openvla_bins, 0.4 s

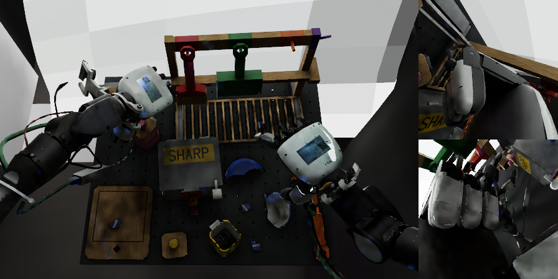R 128 46 794, -77 30 56, 42 90 10, 96, tips 43 142 76, 51 18 84, 28 80 14, 41 79 -2, 54 79 -14. L -140 -47 866, 18 54 82, 67 -68 30, 69, tips 37 -122 76, 37 -27 80, 23 -73 15, 37 -72 0, 53 -72 -12. Camera 851, -2 -43 -90

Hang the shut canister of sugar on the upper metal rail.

128 128 128 128 128 128 255 128 128 128 128 128 128 128 128 128 128 128 128 128 128 128 128 130 133 128 128 128 193 128 128 128 128 128 128 128 128 128 128 128 128 128 128 128
